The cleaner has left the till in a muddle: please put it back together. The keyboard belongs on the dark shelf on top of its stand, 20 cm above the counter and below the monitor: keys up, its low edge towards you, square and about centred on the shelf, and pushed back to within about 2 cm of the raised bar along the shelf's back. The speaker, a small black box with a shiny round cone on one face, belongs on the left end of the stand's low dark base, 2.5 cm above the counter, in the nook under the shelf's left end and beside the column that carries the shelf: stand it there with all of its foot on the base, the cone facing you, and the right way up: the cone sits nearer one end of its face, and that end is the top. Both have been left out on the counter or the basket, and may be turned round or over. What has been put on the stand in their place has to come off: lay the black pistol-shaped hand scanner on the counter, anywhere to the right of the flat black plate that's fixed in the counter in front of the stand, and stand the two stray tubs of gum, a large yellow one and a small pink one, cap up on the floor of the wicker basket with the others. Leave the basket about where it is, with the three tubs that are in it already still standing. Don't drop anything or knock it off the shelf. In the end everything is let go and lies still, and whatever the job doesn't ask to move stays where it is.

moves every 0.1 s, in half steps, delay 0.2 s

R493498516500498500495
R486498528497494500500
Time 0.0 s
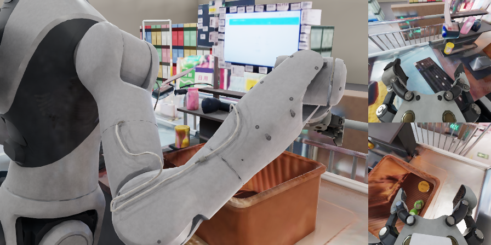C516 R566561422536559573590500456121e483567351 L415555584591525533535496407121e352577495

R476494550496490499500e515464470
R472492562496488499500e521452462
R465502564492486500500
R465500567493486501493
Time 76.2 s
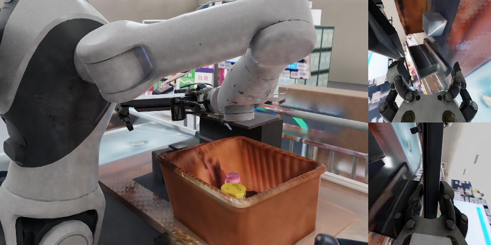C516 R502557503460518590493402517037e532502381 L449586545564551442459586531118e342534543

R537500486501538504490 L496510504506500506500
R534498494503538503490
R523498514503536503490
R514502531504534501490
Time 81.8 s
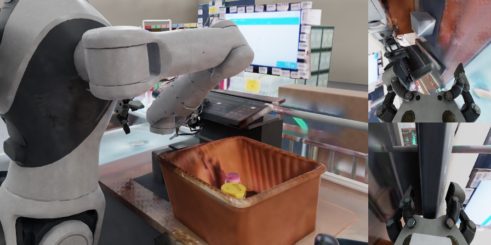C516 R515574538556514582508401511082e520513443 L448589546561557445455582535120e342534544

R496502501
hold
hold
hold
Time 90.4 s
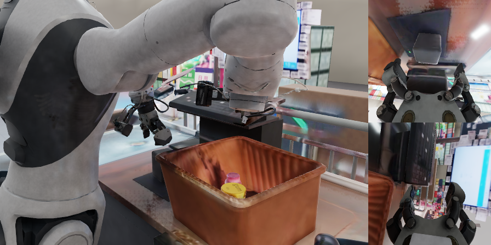C516 R536548482509524597510403523082e515495352 L471594503523597504446510583120e409496551

L507496496507502501500e525466474
L507494496507504501500e531456466
L510492498511506500500
L507494499508502500500
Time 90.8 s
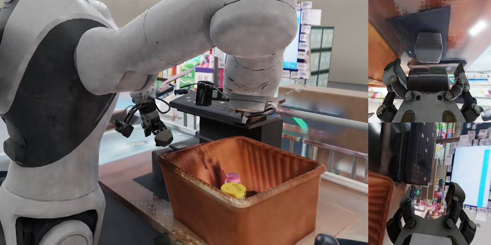C516 R536548482509524597510403523082e515495352 L472593501522597509448504585120e415490546

L506498497e514476480
L504500499e508478483
L503498506
hold
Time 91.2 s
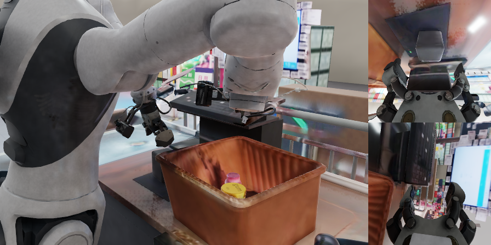C516 R536548482509524597510403523082e515495352 L473593501522597513449500586120e419485542

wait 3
L509512503
L514524506500502500500
L516542507e531498474
L516550507e538496467
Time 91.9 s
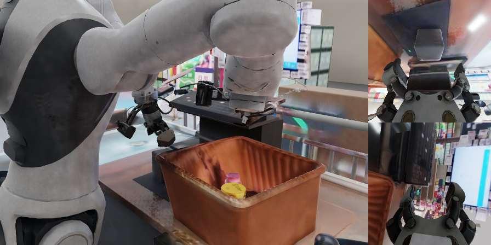C516 R536548482509524597510403523082e515495352 L475594502523596513450500586120e421485540

L514538514503502503500
L510532510
L504530504
L501528501e524494473
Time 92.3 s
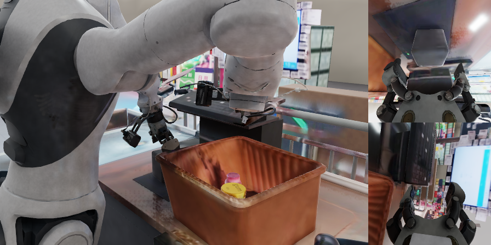C516 R536548482509524597510403523082e515495352 L478602504522597513451500587120e426485535

L504522501e525486469
L506516508
L504510504
L501510501
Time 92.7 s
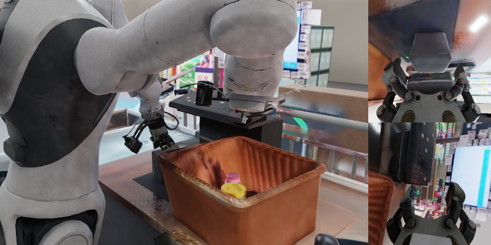C516 R536548482509524597510403523082e515495352 L479607504522597513451500587120e430485532

L501514501e511498486
L503516500e514498483
L503512503
L503506503501500499460
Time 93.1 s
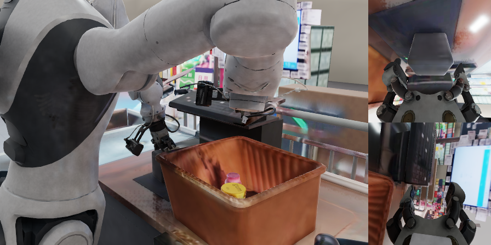C516 R536548482509524597510403523082e515495352 L479609504522597512451500587120e431486531

L500504500500500500460
L497502497500500500460
L496504501500500500460
L497504500499500501460
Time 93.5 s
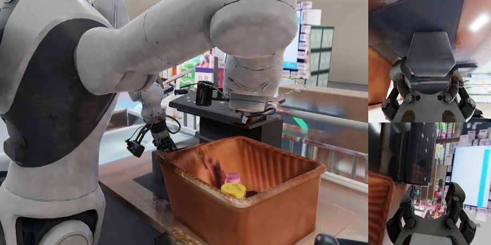C516 R536548482509524597510403523082e515495352 L480610504523597513451500587095e432486530

L497504500499500501460
L497504500
L496504499
L496504499
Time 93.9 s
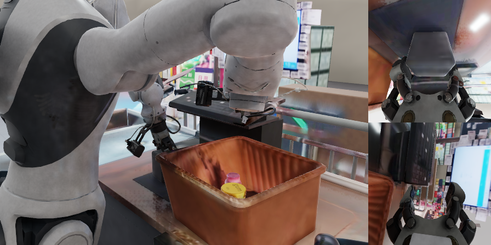C516 R536548482509524597510403523082e515495352 L480610504523597512451500587095e432485530

L497504500
L497504500
L496504499
L496504499
L497504500
L497504500
L496504499
L496504499
L497504500
L497504500
L496496499
L496488499
L493478501500494500490
L496468504501488499490
L489478506500476500490
L485490507499466499490e497494500
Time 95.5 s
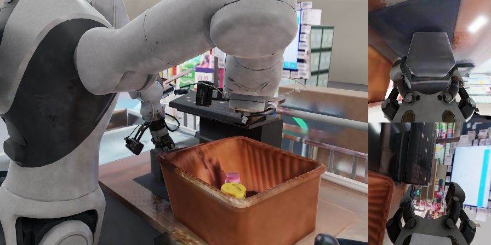C516 R536548482509524597510403523082e515495352 L478606505521597514447500585095e431484530

L479500507499462499490e501496496
L479500510503464500490
L479500510501464501490
L477500506500462500490
